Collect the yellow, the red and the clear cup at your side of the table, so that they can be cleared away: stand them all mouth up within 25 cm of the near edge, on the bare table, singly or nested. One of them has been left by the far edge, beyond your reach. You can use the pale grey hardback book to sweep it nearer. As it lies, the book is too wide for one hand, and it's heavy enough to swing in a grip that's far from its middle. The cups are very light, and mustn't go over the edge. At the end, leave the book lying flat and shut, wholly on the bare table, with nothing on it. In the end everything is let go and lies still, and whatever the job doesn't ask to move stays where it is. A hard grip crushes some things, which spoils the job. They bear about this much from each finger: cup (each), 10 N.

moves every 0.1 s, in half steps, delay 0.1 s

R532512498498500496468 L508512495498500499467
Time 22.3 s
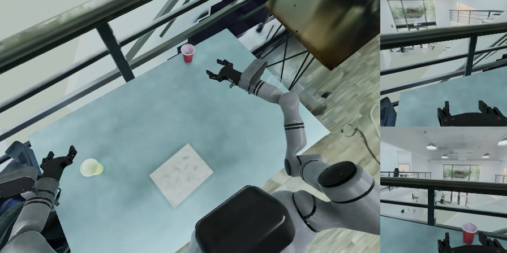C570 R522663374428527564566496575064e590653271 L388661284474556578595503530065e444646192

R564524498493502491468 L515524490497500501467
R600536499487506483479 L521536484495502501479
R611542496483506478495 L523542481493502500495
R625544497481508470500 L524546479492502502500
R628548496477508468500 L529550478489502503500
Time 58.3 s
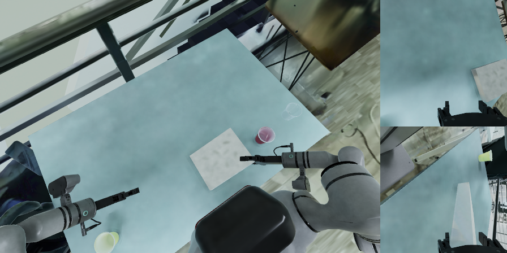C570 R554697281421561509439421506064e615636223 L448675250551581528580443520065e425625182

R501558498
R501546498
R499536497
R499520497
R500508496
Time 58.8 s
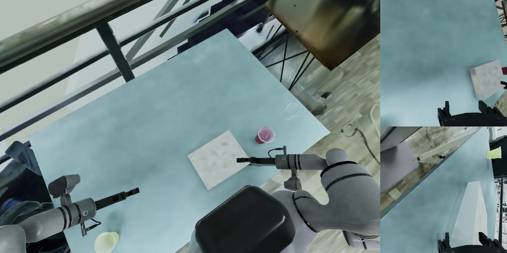C570 R554707282421561509439421506065e614639225 L448675250551581528580443520065e425625182

R546504490
R590504486
R600486485
R584464484
R559440486
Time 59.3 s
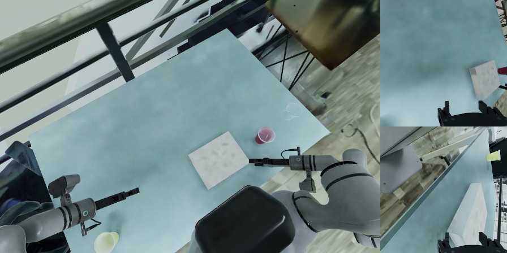C570 R570702280421560510440420506065e619635225 L448675250551581528580443520065e425625182

R539420488
R522420490
R516432489499498495500
R511456490
R508478491
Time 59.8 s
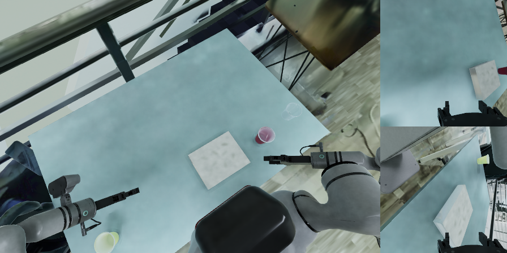C570 R575683280421561510440420506065e624626223 L448675250551581528580443520065e425625182

R507494492
R506502494
R506506494
R506506494
R508506495
R508506495
R505506496
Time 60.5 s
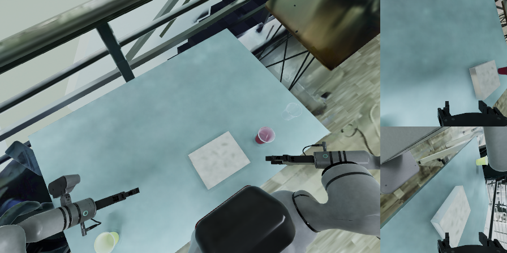C570 R575682279422561509439421506065e625625222 L448675250551581528580443520065e425625182

R504504498
hold
hold
hold
hold
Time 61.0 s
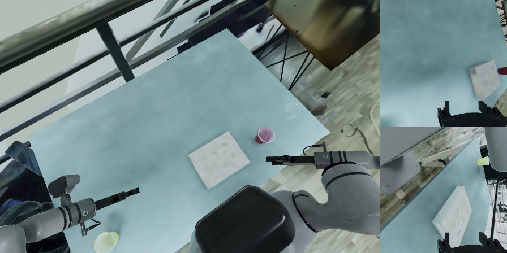C570 R576682279422562509438421506065e625625222 L448675250551581528580443520065e425625182

hold
hold
hold
hold
hold
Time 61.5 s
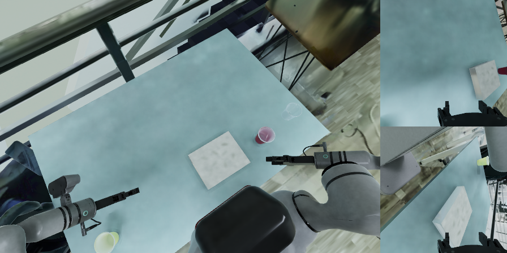C570 R576682279422562509438421506065e625625222 L448675250551581528580443520065e425625182

hold
hold
hold
hold
hold
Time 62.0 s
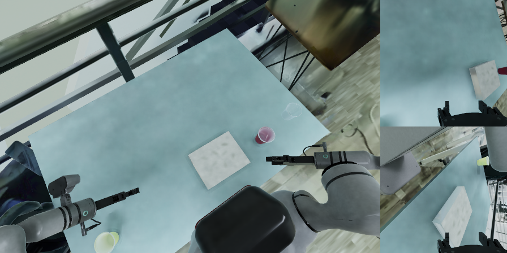C570 R576682279422562509438421506065e625625222 L448675250551581528580443520065e425625182

done
